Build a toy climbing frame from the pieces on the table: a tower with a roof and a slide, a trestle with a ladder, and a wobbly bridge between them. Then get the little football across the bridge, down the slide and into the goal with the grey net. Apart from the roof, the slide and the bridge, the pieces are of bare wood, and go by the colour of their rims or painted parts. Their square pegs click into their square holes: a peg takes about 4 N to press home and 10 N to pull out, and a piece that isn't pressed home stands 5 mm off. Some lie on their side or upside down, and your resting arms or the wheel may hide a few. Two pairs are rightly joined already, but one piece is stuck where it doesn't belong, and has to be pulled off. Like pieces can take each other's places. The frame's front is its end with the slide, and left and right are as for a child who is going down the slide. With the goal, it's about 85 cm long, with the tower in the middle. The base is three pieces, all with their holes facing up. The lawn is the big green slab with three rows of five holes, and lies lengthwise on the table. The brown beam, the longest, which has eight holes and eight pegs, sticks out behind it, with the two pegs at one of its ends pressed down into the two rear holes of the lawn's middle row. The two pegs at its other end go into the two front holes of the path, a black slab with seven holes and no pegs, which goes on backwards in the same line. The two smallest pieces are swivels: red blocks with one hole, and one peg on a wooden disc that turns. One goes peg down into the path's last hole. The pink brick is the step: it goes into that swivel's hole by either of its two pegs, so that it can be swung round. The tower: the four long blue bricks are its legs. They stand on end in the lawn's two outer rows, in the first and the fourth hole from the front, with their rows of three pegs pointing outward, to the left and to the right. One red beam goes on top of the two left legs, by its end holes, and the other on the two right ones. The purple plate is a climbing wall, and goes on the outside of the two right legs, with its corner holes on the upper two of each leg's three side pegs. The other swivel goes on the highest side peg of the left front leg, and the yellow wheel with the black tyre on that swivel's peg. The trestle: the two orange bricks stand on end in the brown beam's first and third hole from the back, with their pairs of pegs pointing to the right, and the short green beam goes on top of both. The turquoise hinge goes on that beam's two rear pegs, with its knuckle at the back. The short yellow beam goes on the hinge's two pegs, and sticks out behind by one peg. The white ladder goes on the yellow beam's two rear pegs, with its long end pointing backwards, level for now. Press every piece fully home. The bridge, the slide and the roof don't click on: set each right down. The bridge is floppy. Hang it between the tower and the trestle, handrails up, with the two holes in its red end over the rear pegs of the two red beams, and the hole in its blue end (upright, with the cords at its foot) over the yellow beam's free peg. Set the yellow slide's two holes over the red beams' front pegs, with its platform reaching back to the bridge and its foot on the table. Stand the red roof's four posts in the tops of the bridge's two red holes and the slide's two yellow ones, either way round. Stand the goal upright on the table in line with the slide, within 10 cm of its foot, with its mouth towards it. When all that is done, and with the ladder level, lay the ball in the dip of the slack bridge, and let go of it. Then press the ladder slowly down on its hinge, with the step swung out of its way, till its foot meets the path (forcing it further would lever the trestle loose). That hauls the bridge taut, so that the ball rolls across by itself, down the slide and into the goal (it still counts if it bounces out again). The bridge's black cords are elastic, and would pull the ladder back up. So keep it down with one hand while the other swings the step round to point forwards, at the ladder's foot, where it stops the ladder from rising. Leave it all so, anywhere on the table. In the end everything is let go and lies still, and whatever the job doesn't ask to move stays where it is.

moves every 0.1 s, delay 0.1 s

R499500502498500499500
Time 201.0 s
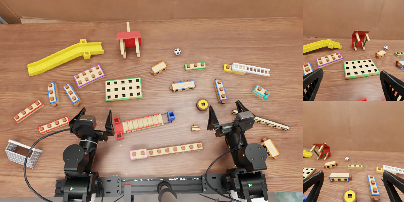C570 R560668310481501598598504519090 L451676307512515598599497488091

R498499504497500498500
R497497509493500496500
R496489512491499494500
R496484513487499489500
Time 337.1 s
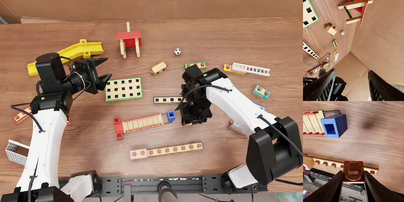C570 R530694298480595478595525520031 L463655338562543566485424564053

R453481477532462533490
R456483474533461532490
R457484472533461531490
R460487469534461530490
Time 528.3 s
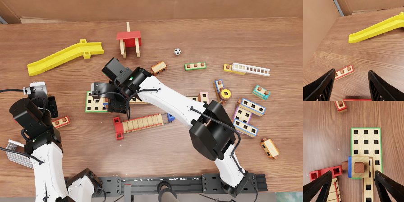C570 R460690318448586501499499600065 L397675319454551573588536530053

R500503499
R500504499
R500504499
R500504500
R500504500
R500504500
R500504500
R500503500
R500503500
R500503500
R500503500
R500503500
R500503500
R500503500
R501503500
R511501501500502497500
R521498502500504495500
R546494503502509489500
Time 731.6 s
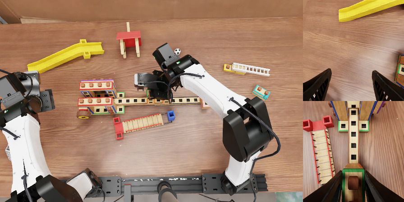C570 R497691328451587500497499600031 L398676318470582548595521523066

R522554478486501486490
R526563473484501483490
R530568470481501482490
R534572467479502482490
R531569469479501484490
R530568469480501485490
R529568469481501485490
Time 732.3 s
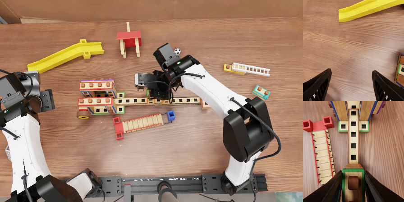C570 R497691328450587499498500600031 L398676318470582548595521523066

R528568470483501485490
R528569470484501483490
R528570469484501482490
R529570470483501480490
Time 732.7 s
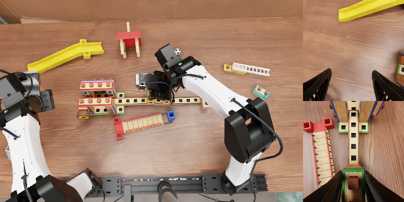C570 R497691327449586500498499600031 L398676318470582548595521523066

R530571470483501479490
R522552481487501485490
R513532491492501491490
R508519496495501494490
R502503503499501498490
R501501504
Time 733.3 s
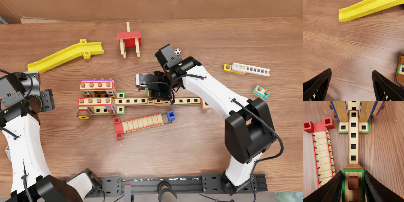C570 R497691327449586499498500600031 L398676318470582548595521523066

R500498505501500499490
R500499506
R500500506
R499500506
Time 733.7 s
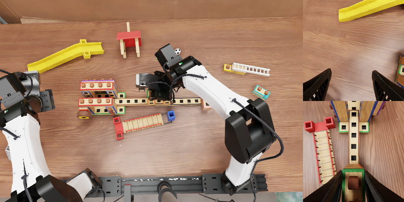C570 R497691327449586499498500600031 L398676318470582548595521523066

R499500506
R499500506
R500501504
R499502503
R499502503
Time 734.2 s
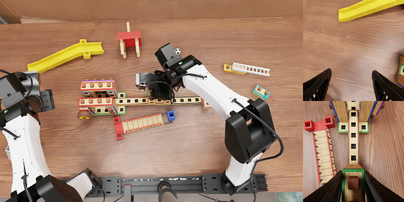C570 R498690327450587500498499600031 L398676318470582548595521523066

R499502502
R498503502
R498503502
R499503501
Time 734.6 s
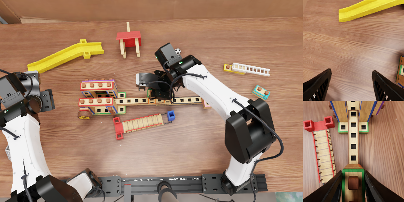C570 R498690327450587500498499600031 L398676318470582548595521523066

R500503499
R499504499
R499505500
R499505501
R499506501
R499505501
R499505500
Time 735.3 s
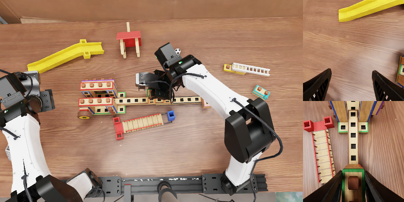C570 R497691328450587500498499600031 L398676318470582548595521523066

R500505500
R500505500
R500504500
R501504499
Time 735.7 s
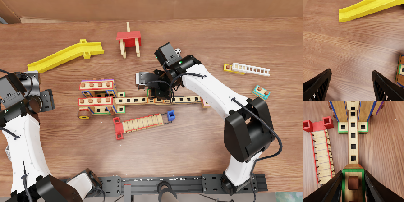C570 R497691328450586500498499600031 L398676318470582548595521523066

R501503499499500499523
R501503499499500499523
R501503499499500499519
R502503498
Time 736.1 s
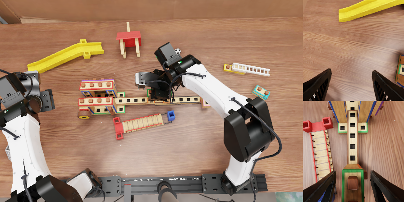C570 R497691328449586500498498600052 L398676318470582548595521523066

R502504498
R502503498
R502500498
R501497498500500500500
R504487499
R507477499
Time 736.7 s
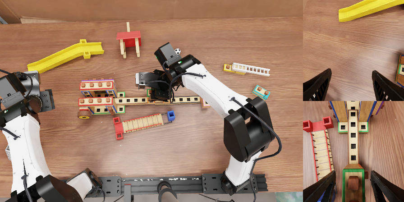C570 R497691328450587499498500600053 L398676318470582548595521523066

R522468504501503499500
R535462509503505499500
R557465516505508498505
R570469520508510497505
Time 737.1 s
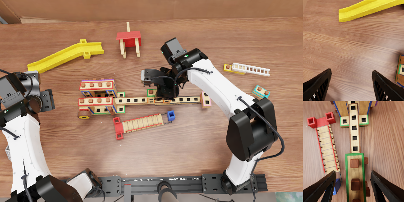C570 R508685329454589498504505600055 L398676318470582548595521523066

R580479520508510495505
R585490515507510493500
R588500508504509492500
R589506503502508491500
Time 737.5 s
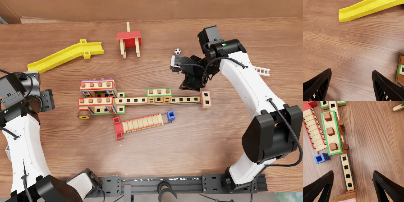C570 R532681338457590509519499598060 L398676318470582548595521523066

R588508500502508491500
R587509497501507491500
R586510493500507491506
R586513492499507492506
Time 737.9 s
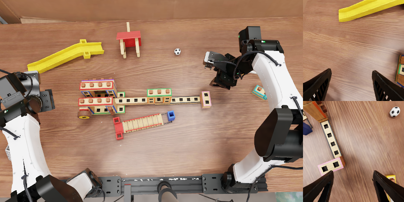C570 R562683341465592516534496594061 L398676318470582548595521523066

R585517491497507492505
R585521491495507493500
R583522492496507493500
R582521491496508494500
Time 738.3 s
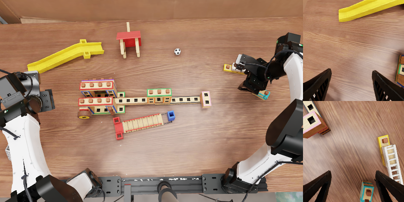C570 R591689340472594518547497588067 L398676318470582548595521523066

R570522490496507495500
R559523490496507496500
R537525493497504497500
R521525496497502497500
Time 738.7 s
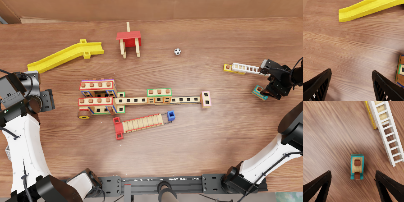C570 R616697336478596517559499581067 L398676318470582548595521523066

R507520499498499498500
R498517497497498499500
R496513495497498499500
R495511493497498500500
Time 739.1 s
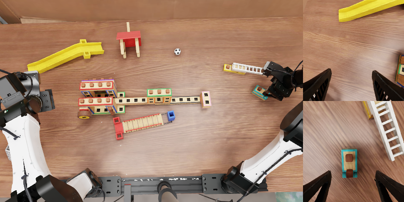C570 R619701338480596519559497581067 L398676318470582548595521523066

R494511492496498500500
R494510492496498500500
R494510492496498500500
R494510492496498500500
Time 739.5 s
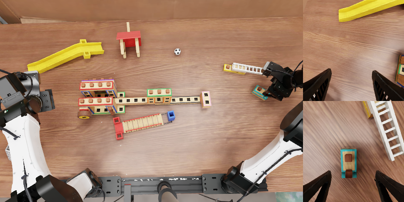C570 R619702338480596518559497581067 L398676318470582548595521523066

R495507495
R497503497
R499502498
hold
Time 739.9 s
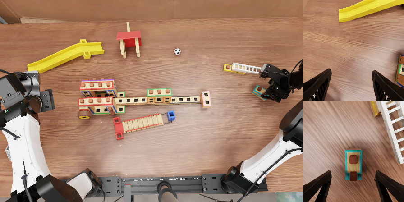C570 R618703336480597515558499582067 L398676318470582548595521523066

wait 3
R500502501
R500505501501501501500
R499512502
R497517502
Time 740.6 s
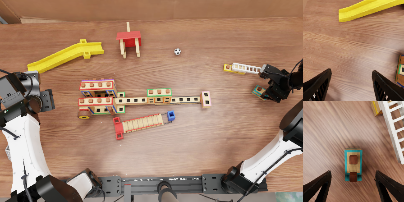C570 R618705337480597516557498582067 L398676318470582548595521523066

R496519502
R495520502
R496517502
R496514501
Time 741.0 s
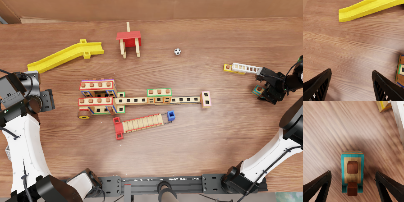C570 R617712337480597516557498582067 L398676318470582548595521523066

R497509501
R497505501
R498502502
R498501501
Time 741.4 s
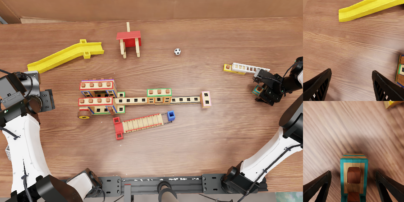C570 R617714337480597516556498583067 L398676318470582548595521523066

R499501501
hold
R499500502
hold
R499500502500501501460
R499499502501500501460
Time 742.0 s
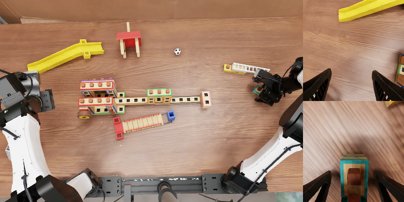C570 R617715337480597515558499582056 L398676318470582548595521523066

R499498502501500501460
R499498501501500501469
R500498501501500501469
R500498501501500500469
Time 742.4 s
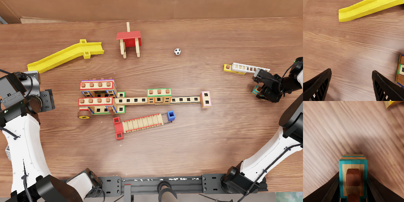C570 R616715337479597516558499582031 L398676318470582548595521523066

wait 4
R501497501
R501495501502500500490
R502485500
R504476499502501499490
R496461500502499499490
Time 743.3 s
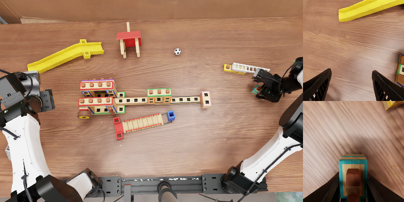C570 R615715336477596514558502582031 L398676318470582548595521523066

R488446505503497498490
R470436512506493495490
R452436516508489494490
R435443513508488495490
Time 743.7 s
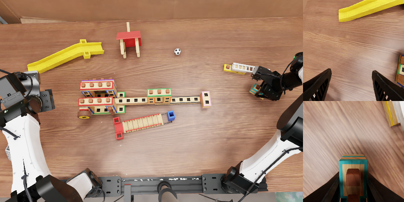C570 R605701337476596512552503586031 L398676318470582548595521523066

R429451507507489496490
R425459499505490498490
R423464494502490498490
R423468491502491499490
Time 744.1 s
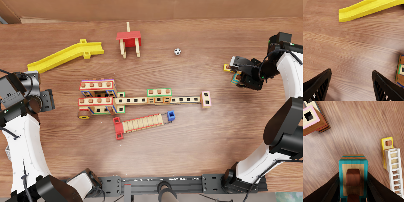C570 R579688340475596514536496593031 L398676318470582548595521523066

R423468490503491499490
R425469487504492499490
R425469486504492499490
R426471485505492499490
